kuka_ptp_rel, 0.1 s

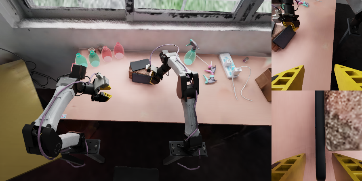R joints 13 143 124 -70 -34 -65, 452 -110 43, -12 54 -83, 97 -13 -22, 41. L joints -7 71 60 -54 55 55, 237 143 231, 14 -84 -52, -97 -21 8, 49. Camera -169 8 943, 51 -1 -86, 2 -100 2

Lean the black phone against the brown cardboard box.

R: PTP_REL {A1 -0.85, A2 -1.40, A3 -0.41, A4 -1.18, A5 -0.08, A6 -0.98}
R: GRIP(42.0)
L: GRIP(50.1)
